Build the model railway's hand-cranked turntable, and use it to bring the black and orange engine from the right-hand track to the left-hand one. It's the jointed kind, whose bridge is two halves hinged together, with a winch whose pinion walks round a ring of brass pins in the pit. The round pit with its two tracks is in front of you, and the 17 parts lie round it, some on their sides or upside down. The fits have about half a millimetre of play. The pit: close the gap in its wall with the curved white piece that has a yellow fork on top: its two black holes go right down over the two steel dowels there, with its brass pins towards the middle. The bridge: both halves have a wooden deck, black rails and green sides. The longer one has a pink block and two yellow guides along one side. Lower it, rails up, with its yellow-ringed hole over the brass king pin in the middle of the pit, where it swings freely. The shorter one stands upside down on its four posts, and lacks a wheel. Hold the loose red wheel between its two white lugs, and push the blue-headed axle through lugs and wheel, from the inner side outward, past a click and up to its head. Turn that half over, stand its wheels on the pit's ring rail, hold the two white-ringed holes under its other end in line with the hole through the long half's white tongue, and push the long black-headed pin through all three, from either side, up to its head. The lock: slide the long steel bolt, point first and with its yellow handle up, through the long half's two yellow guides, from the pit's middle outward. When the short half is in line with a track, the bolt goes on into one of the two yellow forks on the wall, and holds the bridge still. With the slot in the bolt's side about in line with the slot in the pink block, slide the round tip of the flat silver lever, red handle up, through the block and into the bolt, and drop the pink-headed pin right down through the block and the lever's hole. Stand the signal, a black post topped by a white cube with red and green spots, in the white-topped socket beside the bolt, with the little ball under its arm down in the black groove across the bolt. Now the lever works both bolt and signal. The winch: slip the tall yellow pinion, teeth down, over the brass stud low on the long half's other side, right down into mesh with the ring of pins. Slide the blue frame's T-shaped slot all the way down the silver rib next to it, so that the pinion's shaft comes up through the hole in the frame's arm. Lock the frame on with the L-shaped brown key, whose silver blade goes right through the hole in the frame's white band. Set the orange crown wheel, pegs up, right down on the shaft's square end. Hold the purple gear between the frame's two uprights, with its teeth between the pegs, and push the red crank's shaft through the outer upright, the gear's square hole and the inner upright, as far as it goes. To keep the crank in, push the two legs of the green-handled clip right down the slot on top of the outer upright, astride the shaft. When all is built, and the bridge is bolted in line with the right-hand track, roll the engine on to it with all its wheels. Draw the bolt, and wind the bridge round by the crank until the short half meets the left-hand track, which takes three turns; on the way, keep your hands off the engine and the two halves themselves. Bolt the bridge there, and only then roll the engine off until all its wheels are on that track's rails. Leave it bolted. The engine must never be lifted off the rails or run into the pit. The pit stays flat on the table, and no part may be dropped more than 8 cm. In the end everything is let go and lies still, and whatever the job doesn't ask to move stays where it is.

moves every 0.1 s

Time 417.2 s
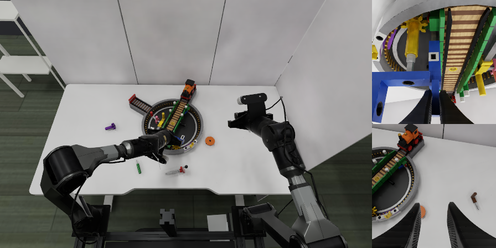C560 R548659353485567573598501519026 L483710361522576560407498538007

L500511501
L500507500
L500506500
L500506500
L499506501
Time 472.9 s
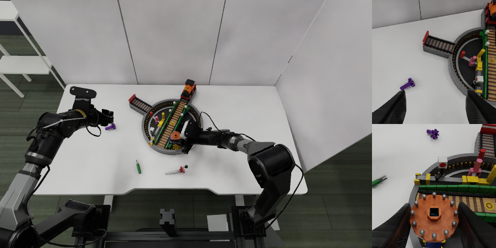C560 R490707357418548531535499594046 L428665358518574565597496477058

R501504500
R500502500
R500501500
hold
hold
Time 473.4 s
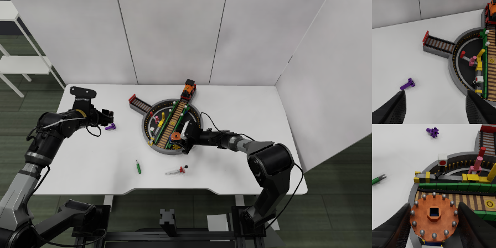C560 R490708357418548531535499594046 L428665358518574565597496477058

R500501500
hold
hold
hold
R500501500
hold
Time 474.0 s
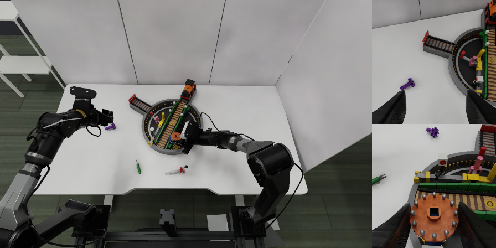C560 R490708357418548531535499594046 L428665358518574565597496477058

R500502500
R500502500
R500502500
R501502500
hold
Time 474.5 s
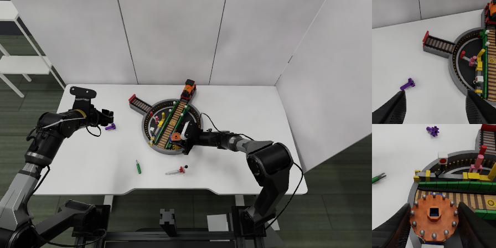C560 R490709357418548531535499594046 L428665358518574565597496477058

R501501500
R500502500
R500502500
R500502500
R500502499
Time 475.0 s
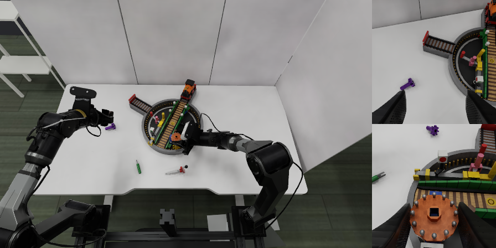C560 R491709357418548531535499594046 L428665358518574565597496477058

R500502500
R500503500
R499503500
R499502500
R499502499
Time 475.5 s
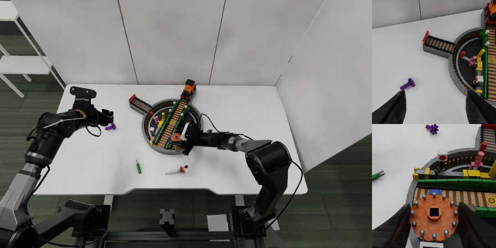C560 R491710357418548531535499594046 L428665358518574565597496477058

hold
hold
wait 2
R500502500
R500504500500500501490
R500506500
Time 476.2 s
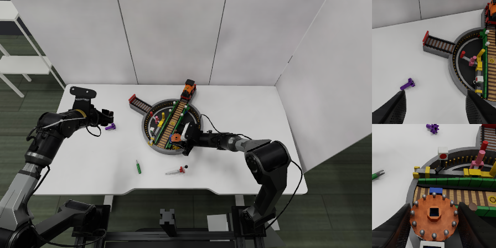C560 R491711357418548531535499594046 L428665358518574565597496477058

R500506500
R500504501
R501502501
hold
hold
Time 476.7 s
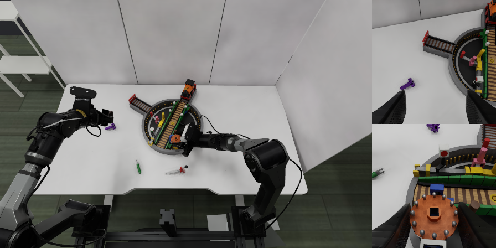C560 R490713357418548531535499594046 L428665358518574565597496477058

hold
hold
R500501500
R499501499
hold
R499501499
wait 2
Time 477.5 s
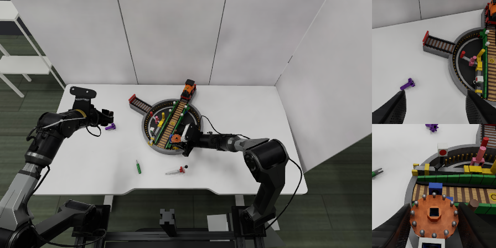C560 R491713357418548532535499594046 L428665358518574565597496477058

R499501499
hold
R499502500
hold
R500502500
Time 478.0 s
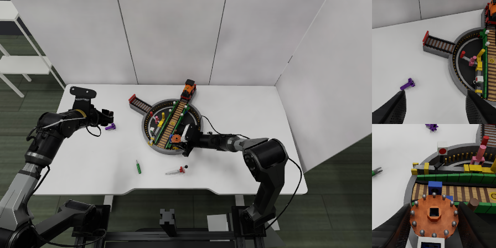C560 R491714357418548532536499593046 L428665358518574565597496477058

hold
R500502500
R500502500
R500502500
R500502500
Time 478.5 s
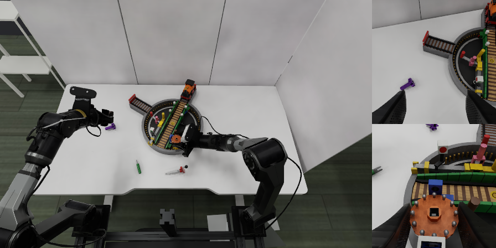C560 R491714357418548532535499594046 L428665358518574565597496477058

hold
hold
hold
hold
R500503500
R500505500
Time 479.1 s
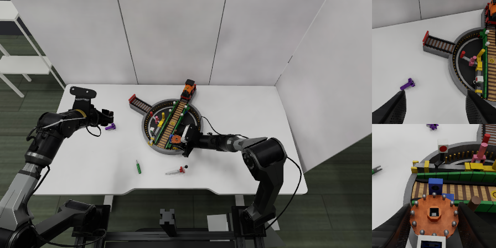C560 R491715357418548531535499594046 L428665358518574565597496477058

R500506500
R500505500
R500504500
R500502500
hold
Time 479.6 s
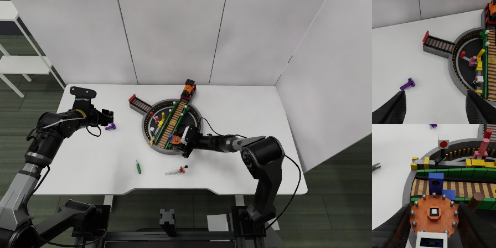C560 R491717357418548531535499594046 L428665358518574565597496477058

hold
hold
hold
R500500500500500500514
R500500500500500500514
R500500500500500500512
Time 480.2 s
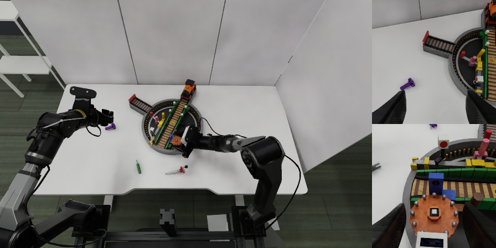C560 R491717357418548531535499594058 L428665358518574565597496477058

hold
hold
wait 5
R506493498 L498509504499503504463
R513485496 L495518509498506509463
R516471493502499501500 L492527513498509512477
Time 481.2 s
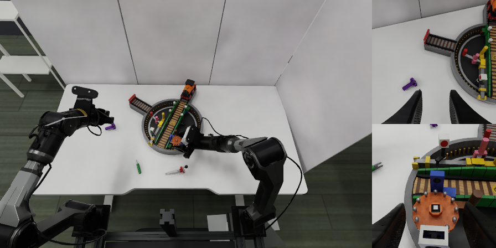C560 R493715356418548531535499594058 L427668360517576563597500474024

R517460493505499502500 L491532515497511514495
R515460494506498502500 L491530514497510513500
R511458492509497502476 L492529513497510512500
R508457490512496501476 L491530512497511512500
R505457489514496501487 L490529512497511512500
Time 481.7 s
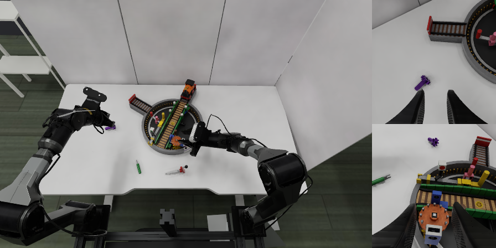C560 R497699353416542533532489594035 L423680365512581557590515460021

R505460483515493499500 L489533513497513513500
R507464478516491497500 L489537514496514513500
R506475481512492497500 L492530511497511510500
R508493478509490494500 L492531511496511510500
R509507473506489490500 L491533512496512511500
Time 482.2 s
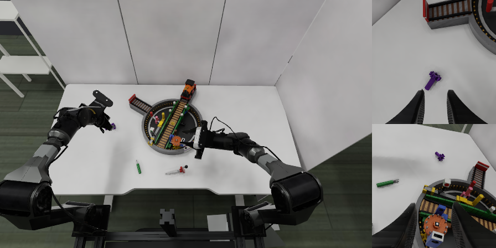C560 R499689345413540530519472594035 L419693370508586551579526444021

R508508477504491491500 L492528509497511509500
R508518480500491491500 L491528508496511509500
R507527481496491490500 L490529508496512510500
R507531482494492490500 L490529508496512509500
R507538485491493490500 L490530509497513509500
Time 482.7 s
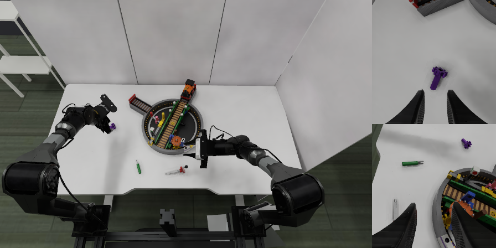C560 R501698337416551517503473596035 L415705374504589545565532431021

R506542487488494491500 L489532509497514510500
R505540489488495492500 L490531508497513509500
R505540490488495492500 L490532507496513509500
R505538492488496492500 L490531506496513508500
R504534493489496493500 L490529506496513508500
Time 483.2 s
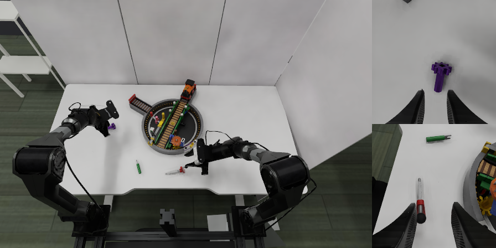C560 R503714332421561501494491599035 L411718377502592539547534418021

R503522497493498495500 L493518505498509506500
R501516498496498497500 L495515505499507504500
R500514500498498497500 L495513505500506503500
R500514500498497497500 L495514505500506503500
R500513501499497497500 L496512504500505503500
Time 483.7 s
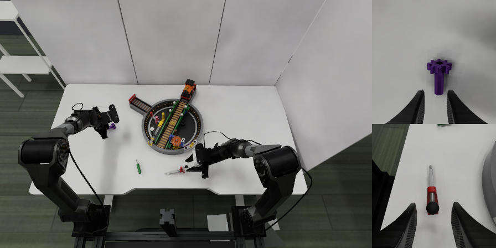C560 R503722330424564493491500600035 L408725378500593537536534413021

R500509502501498498500 L498508503500503502500
R499508502502498498500 L499507503
R499508502502498498500 L499507503
R499509502502498498500 L499508503
R499509502502498498500 L499508503
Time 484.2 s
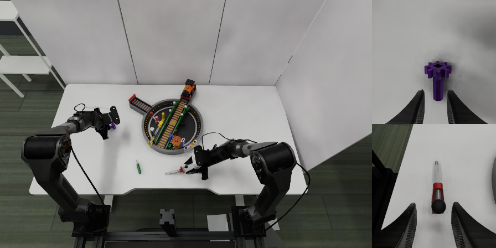C560 R503725328425565490487501599035 L408729379500593537535534413021

R499508503503499498500 L499506503
R500505504503500498500 L499503501
R500503505
R501502504
R501502504
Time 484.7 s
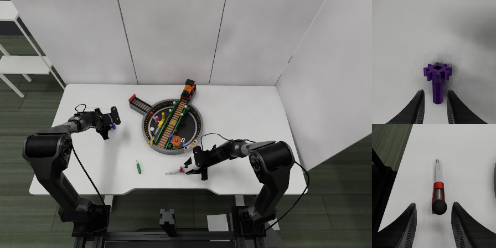C560 R503726328425566490486500599035 L408730380500593537534534413021

R501502504
R500502503
R500501503
R500500502
hold
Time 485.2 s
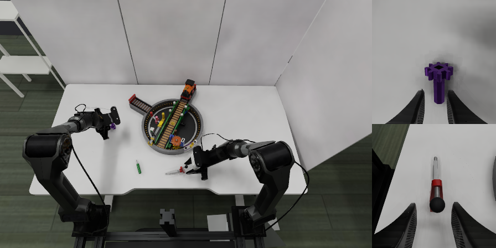C560 R503726329426567491487499599035 L408730380500593537534535413021

hold
R497505501 L500506501
R495509500 L500511503
R494511500 L500514503
R495508500 L500511502
R496506500 L500509502
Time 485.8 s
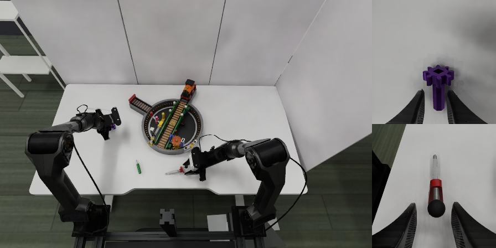C560 R501729329426567491487499599035 L408733381500593537534535413021

R496506500 L500508502
R495507500500499500500 L499509502
R495507500 L500510502
R495506501 L500508502
R496504501 L500507502
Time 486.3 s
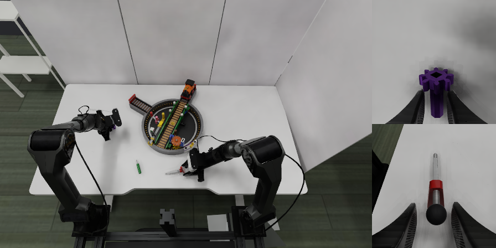C560 R500732329426567490486500599035 L408736382500593537534535413021

R497502501 L500505501
L500503501
hold
hold
hold
R500500500500500500466 L500501500500500500479
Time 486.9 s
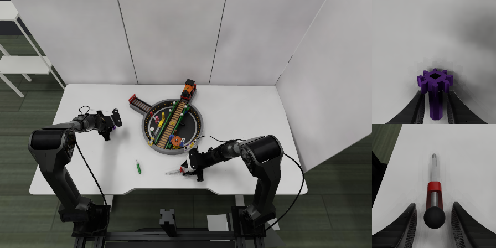C560 R499733329426567490486499599027 L408737382500593537534535412017

R500500500500500500466 L500501501500500500479
R500500500500500500481 L500500501500500500489
R500500500500500500486 L500500500500500500489
R500500500500500500486 L500500500500500500489
R500500500500500500486
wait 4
R501489500 L500490500
R502479501499501501490 L501479500
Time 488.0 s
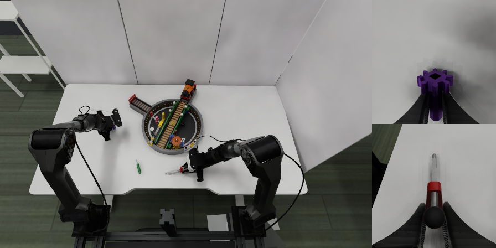C560 R499732329426567491487499599016 L408736382500593537534535412012

R508474505497506502490 L512471497500503500490
R514474508494510504490 L524466495501506500490
R516477509493511506490 L530469494501507500490
R517481507492512507490 L536473492500508501490
R518483505492511507490 L538475491500509501490
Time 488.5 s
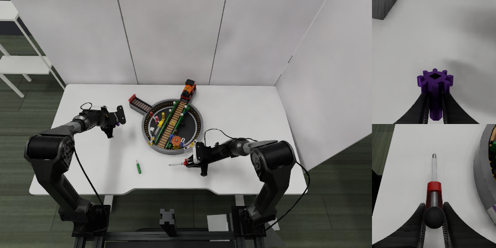C560 R505724334422563497500505600016 L416726381502593538526536410013

R519484504491512507490 L541476490499510502490
R513488501493508505490 L528482492500507501490
R513488500494508505490 L529483492500507501490
R515487501494509506490 L532482490500508502490
R518484503493512507490 L539479488500510503490
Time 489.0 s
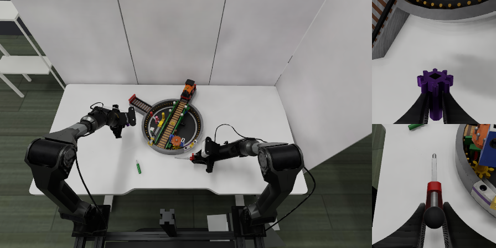C560 R511720338419558505515513598016 L430720378505593537513536408013

R512487501494508506490 L528483491500507502490
R512487501494508507490 L528483491501506502490
R514486502494510508490 L531483489501507502490
R518484504493512508490 L539480487501509503490
R512487501495509507490 L528483490501506502490
